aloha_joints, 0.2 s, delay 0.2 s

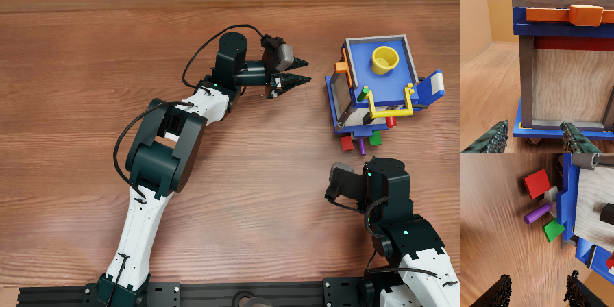R joints 10 45 19 -20 20 -78, 247 -267 105, 69 -24 -69, 69 -8 72, 35. L joints -24 143 94 39 61 7, 473 -133 131, 6 -99 -8, -100 -6 1, 33. Camera 18 46 899, 33 -1 -95, -3 -100 0
[-0.427, 2.504, 1.643, 0.688, 1.069, 0.130, 0.37, 0.182, 0.794, 0.332, -0.346, 0.352, -1.366, 0.39]

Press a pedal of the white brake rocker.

[-0.427, 2.497, 1.643, 0.673, 1.074, 0.139, 0.37, 0.182, 0.794, 0.332, -0.346, 0.352, -1.366, 0.39]
